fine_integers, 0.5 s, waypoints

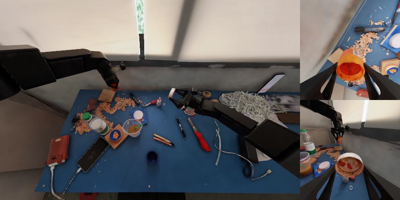R 512 -117 169, 50 86 -4, 87 -50 3, 63. L 603 239 153, 1 -3 -100, -83 -56 1, 60. Base. Camera 216 24 614, 51 -2 -86, -1 -100 1
51184,-11692,16895,-16128,-9591,-15770,6306,60292,23924,15308,27521,-14613,374,5957,0,0,0

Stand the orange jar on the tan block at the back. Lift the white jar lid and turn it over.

48067,-13002,20974,-11101,-6624,-18392,2176,60860,33927,9507,27099,-15595,272,1868,0,0,5
